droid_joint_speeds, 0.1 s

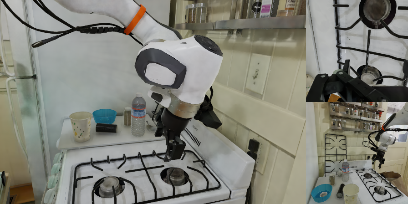R joints 15 16 -31 -118 34 117 151, 548 -59 126, -3 40 -92, -14 -91 -39, 87. Camera 255 -537 460, 44 84 -32, 89 -45 5

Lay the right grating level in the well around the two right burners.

[0.07, 0.02, -0.07, 0.01, 0.02, -0.01, -0.02, 0.00]
